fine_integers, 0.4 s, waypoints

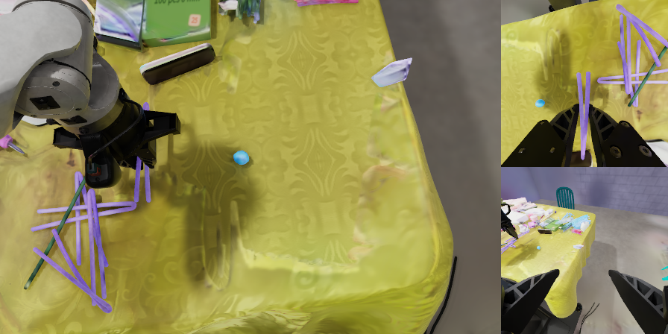R 253 -413 270, 75 30 -60, 37 -93 0, 82. L 408 116 79, -5 -15 -99, 6 99 -16, 12. Camera 104 12 792, 36 -4 -93, -12 -99 0
25279,-41254,26987,-26166,-4982,-13154,8240,40806,11584,7882,-1009,-30839,2385,1216

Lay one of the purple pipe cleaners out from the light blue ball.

25279,-41254,26987,-26166,-4982,-13154,8240,48696,2089,3715,-919,-30376,5705,446
